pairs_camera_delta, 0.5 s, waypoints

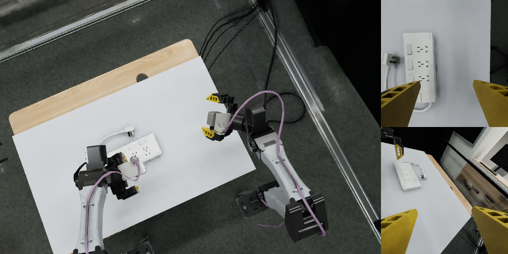R 56 -42 1127, -87 -23 44, 13 -96 -25, 94. L -210 165 1181, 38 5 92, 41 88 -22, 93. Camera 1295, 0 -19 -98

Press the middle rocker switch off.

R: position x=+0 y=+0 z=+0 rotation rx=+0.1 ry=+0.0 rz=+0.1 grip=+1 | L: position x=-3 y=+12 z=-27 rotation rx=+2.5 ry=+0.0 rz=+0.2 grip=+1
